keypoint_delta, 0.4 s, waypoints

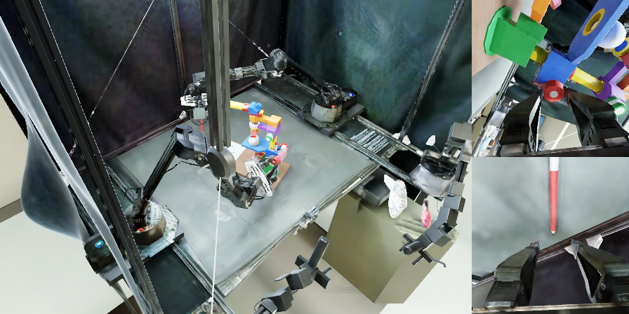R -163 955 1234, -3 97 25, -99 0 -11, 46. L 136 898 874, 51 2 86, -46 -84 29, 30. Camera 1017, 0 71 71, 100 0 0

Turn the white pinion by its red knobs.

R500500500505500500496500500 L496495501512530493492472505
